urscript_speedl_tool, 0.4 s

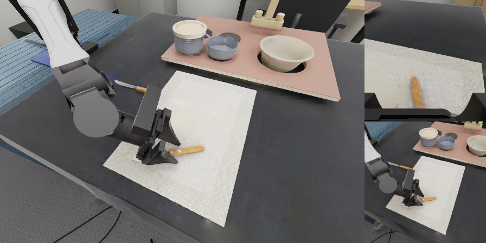R -26 354 164, 88 47 -10, -12 1 -99, 46. Camera 373, -1 81 59, 100 2 0

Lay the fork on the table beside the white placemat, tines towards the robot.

speedl(in_tool([-0.003, -0.002, 0.000, 0.01, -0.01, 0.01]), a=5)
rq_move(254)
